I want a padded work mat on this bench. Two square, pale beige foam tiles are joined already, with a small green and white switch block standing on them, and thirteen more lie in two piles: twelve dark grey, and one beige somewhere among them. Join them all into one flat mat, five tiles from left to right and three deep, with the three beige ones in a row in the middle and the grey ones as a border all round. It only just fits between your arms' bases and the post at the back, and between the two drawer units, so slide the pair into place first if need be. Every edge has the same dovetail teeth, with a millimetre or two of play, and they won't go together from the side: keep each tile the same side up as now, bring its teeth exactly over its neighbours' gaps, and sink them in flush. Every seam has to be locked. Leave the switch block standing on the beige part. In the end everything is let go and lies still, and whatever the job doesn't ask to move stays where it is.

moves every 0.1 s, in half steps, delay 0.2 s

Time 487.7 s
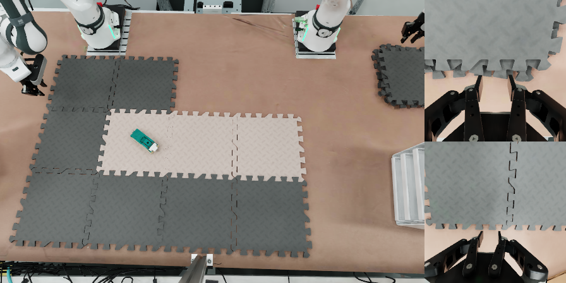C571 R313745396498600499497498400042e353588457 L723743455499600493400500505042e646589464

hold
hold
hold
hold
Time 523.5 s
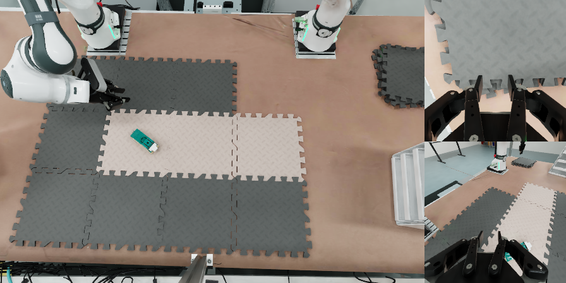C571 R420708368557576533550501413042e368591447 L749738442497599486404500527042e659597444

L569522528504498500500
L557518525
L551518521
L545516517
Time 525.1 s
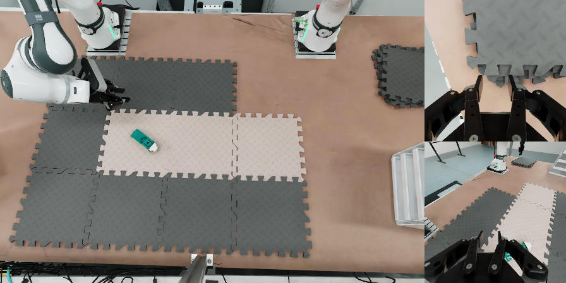C571 R420708368557576533550501413042e368591447 L765745447496599487403500524042e673609437

L511500513
L508502510
L505502507
hold
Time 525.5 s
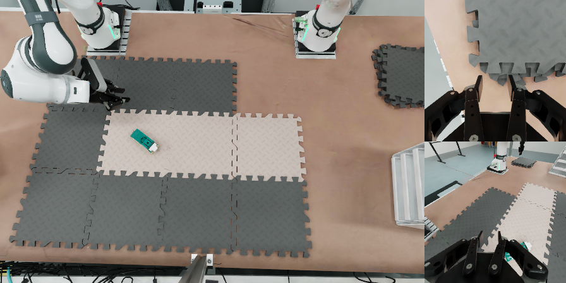C571 R420708368557576533550501413042e368591447 L766745447497599487403500524042e673609437

hold
hold
L498496501
L498496501
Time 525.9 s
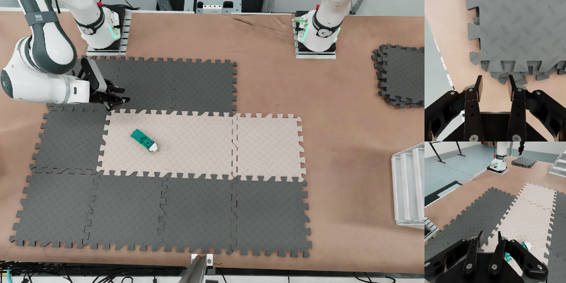C571 R420708368557576533550501413042e368591447 L767745448497599488403500524042e674610437

L498496501
L497496499
L497498499
L497498497
L497498497
L492506486
L490512476
L489514477
L491524482
L493530492
L495532498
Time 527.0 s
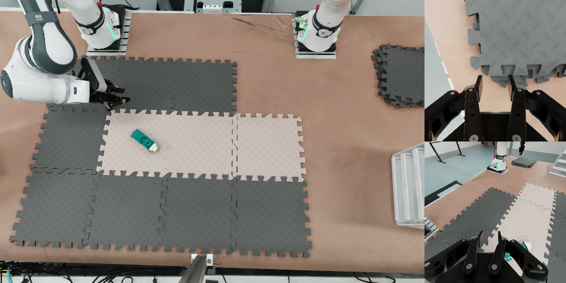C571 R420708368557576533550501413042e368591447 L767745446496599488403499526042e673610436

L499532503
L501530502
L503526503
L506524504
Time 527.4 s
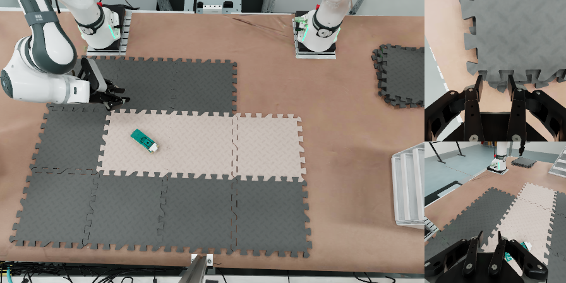C571 R420708368557576533550501413042e368591447 L765748445495599488403498526042e674611435

L508522503
L509522505
L509522505
L509520505
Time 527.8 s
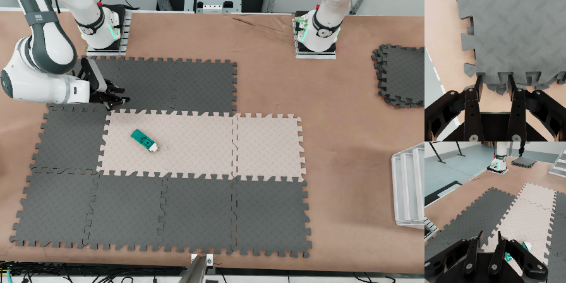C571 R420708368557576533550501413042e368591447 L765750444494599488403498525042e675612434

L510520503
L510518503
L510516503
L510516503
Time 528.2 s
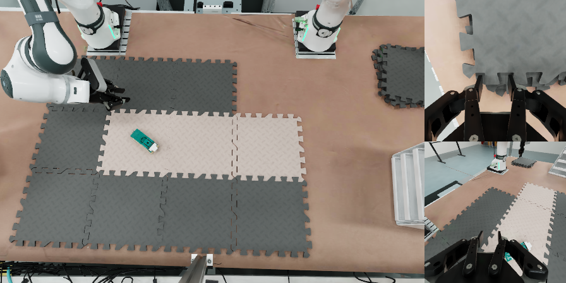C571 R420708368557576533550501413042e368591447 L765751445494599488403498525042e675612434

L510514504
L508512503
L503508503
L503504501
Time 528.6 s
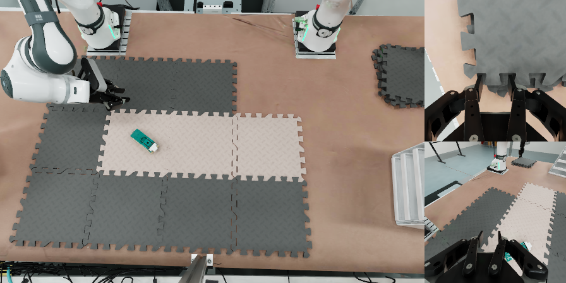C571 R420708368557576533550501413042e368591447 L765752445496599488403499525042e676613434

hold
hold
hold
L501498497500500500460
